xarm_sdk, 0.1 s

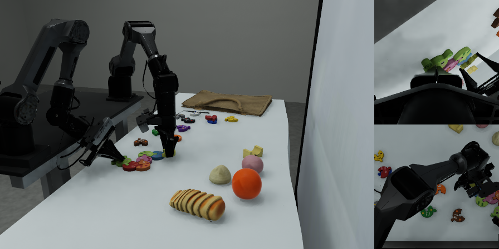R 185 -121 23, 76 22 -62, 21 80 55, 0. L 307 -25 26, 1 0 -100, 47 -88 1, 60. Camera 627 -930 459, -25 91 -34, 96 27 0
right.set_servo_cartesian([185.1, -120.8, 23.1, 138.0, 34.1, 138.3])
right.set_gripper_position(0)
left.set_servo_cartesian([307.2, -25.4, 25.7, 179.6, -0.2, 28.1])
left.set_gripper_position(514)

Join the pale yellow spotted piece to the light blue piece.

right.set_servo_cartesian([183.1, -121.7, 19.4, 140.0, 33.5, 139.1])
left.set_servo_cartesian([308.0, -24.3, 22.8, 179.9, -0.4, 28.1])
left.set_gripper_position(167)
